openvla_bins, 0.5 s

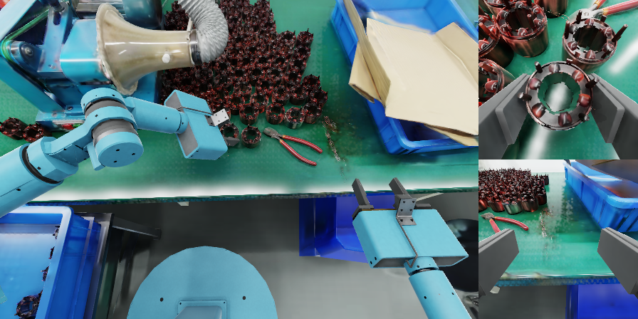R 283 55 487, -3 -72 70, 100 -2 2, 72. L -26 -66 588, 58 4 81, 41 85 -33, 45. Camera 550, 1 -37 -93

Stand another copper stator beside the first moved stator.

128 128 128 128 128 128 255 128 128 129 129 129 128 21
